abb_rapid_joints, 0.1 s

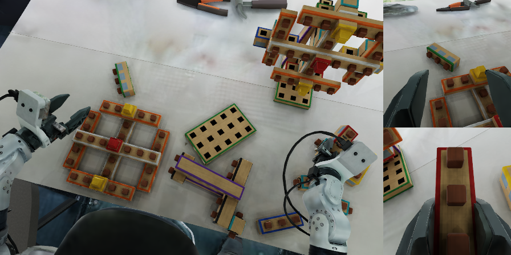R joints -15 -38 -4 -3 67 24 -36, 371 -306 67, 85 -29 -44, -44 -86 -26, 31. L joints 6 52 36 -22 -49 42 -28, 300 276 144, 90 -30 -31, -31 -95 1, 56. Camera 90 -33 687, 37 9 -92, 24 -97 0
T_ROB_R: MoveAbsJ [-15.4,-37.7,-3.9,-2.7,67.4,23.8,-35.6], vmax, fine, tool0;
T_ROB_R: g_MoveTo 31.3;
T_ROB_L: MoveAbsJ [6.4,51.6,35.9,-22.3,-49.4,41.8,-27.9], vmax, fine, tool0;
T_ROB_L: g_MoveTo 55.6;

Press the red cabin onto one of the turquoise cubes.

T_ROB_R: MoveAbsJ [-15.2,-37.7,-4.1,-2.3,67.7,23.8,-35.4], vmax, fine, tool0;
T_ROB_R: g_MoveTo 0.0;
T_ROB_L: g_MoveTo 55.4;
